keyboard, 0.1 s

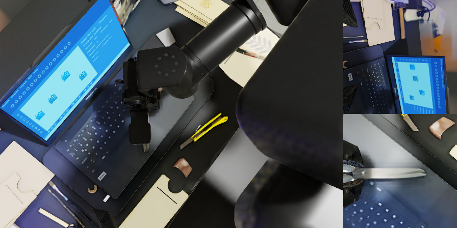R -74 945 214, 0 100 1, -100 0 -4, 23. L -218 803 -69, -46 58 67, 82 -3 58, 95. Camera 1007, 0 98 20, 100 0 0

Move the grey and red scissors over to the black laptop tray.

R> f3 x23
